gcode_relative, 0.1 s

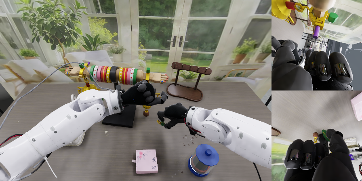R 479 -137 119, -12 46 -88, -95 -31 -3, 16, tips -13 -138 204, -3 -154 195, -10 -117 108, 4 -115 106, 15 -113 97. L 500 -84 285, 62 -51 -59, -12 -81 58, 49, tips -29 129 200, -12 177 193, -8 129 111, 4 125 96, 20 119 86. Camera 87 -21 690, 73 2 -68, 2 -100 -1

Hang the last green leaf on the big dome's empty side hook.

T1 G91 G1 X10.2 Y-7.2 Z4.3 A3.1 B0.7 C-2.5 S7.0
T2 G91 G1 X0.0 Y0.0 Z0.0 A0.0 B0.0 C0.0 S49.9
